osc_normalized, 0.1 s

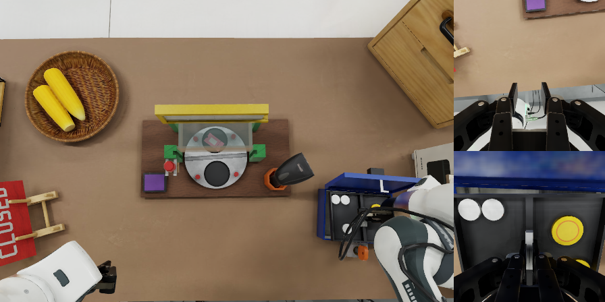R 404 -349 73, -15 14 -98, -8 -99 -13, 9. L 342 264 303, 0 0 -100, -11 -99 0, 35. Camera 484 11 870, 13 1 -99, -1 -100 -1

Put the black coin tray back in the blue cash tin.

[0.005, -0.009, -0.001, 0.000, 0.000, 0.000, 0.99, 0.000, 0.000, 0.000, 0.000, 0.000, 0.000, 0.20]
